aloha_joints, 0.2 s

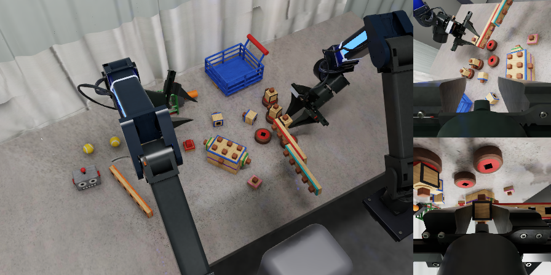R joints -17 134 76 -48 -51 -106, 357 -227 93, 5 80 -60, -99 13 9, 31. L joints -7 142 127 -82 58 -23, 433 52 236, -21 -82 -53, -46 56 -69, 45. Camera -169 354 1037, 51 -29 -81, -51 -86 -1
[-0.116, 2.486, 2.217, -1.440, 1.004, -0.406, 0.54, -0.301, 2.335, 1.327, -0.841, -0.893, -1.847, 0.37]

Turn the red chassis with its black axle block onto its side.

[-0.116, 2.486, 2.217, -1.440, 1.004, -0.406, 0.56, -0.334, 2.437, 1.378, -0.964, -0.943, -2.088, 0.01]
